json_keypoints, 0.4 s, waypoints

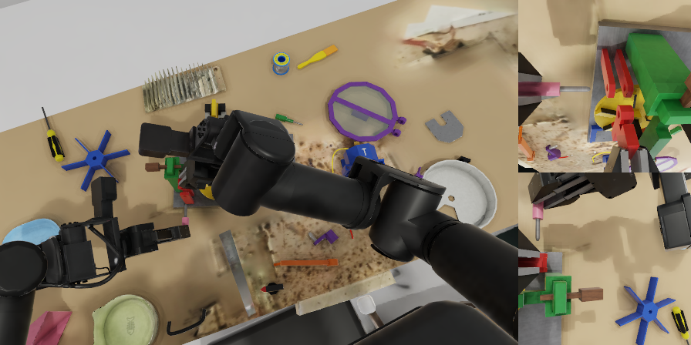R 450 79 150, 17 46 -87, 94 -34 0, 10. L 369 135 84, 1 -74 -68, -24 -66 71, 14. Camera 167 39 822, 33 -14 -93, -38 -92 0
{"right": {"points": [430.2, 23.8, 254.3, 436.2, 84.2, 149.8, 464.3, 74.0, 149.8]}, "left": {"points": [366.9, 223.6, 164.6, 364.6, 123.9, 95.7, 372.7, 146.2, 71.5]}}

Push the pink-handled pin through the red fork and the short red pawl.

{"right": {"points": [430.2, 23.8, 254.5, 440.7, 82.5, 149.9, 459.5, 75.7, 149.9]}, "left": {"points": [369.3, 223.3, 164.5, 369.4, 128.1, 90.7, 374.2, 141.2, 76.5]}}
